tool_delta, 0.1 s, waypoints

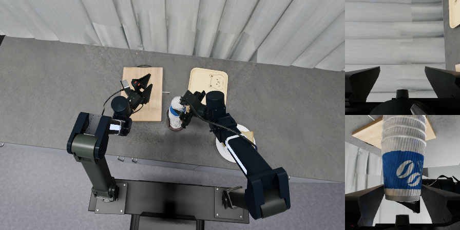R 37 748 306, -74 50 46, -53 0 -85, 60. L -91 750 415, 56 1 83, 0 100 -1, 84. Camera 1002, 1 94 33, 100 -1 0

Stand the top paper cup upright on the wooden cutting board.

R465500480500501500498 L499500500500501499500
